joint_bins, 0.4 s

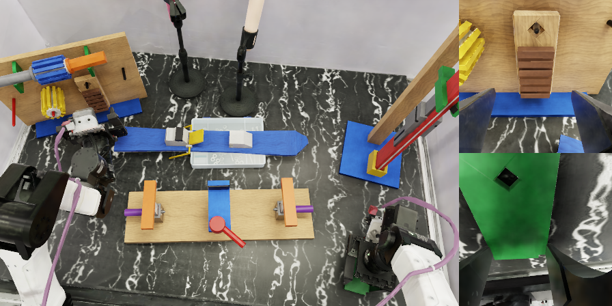R joints -17 82 37 -46 0 -6, 155 -354 15, -1 0 -100, -18 -98 0, 57. L joints -5 120 39 87 -27 3, 483 337 113, 93 36 10, 36 -93 1, 83. Camera 57 -41 893, 41 3 -91, 10 -100 1

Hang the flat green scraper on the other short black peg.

140 109 151 83 102 130 46 135 79 104 87 168 97 236
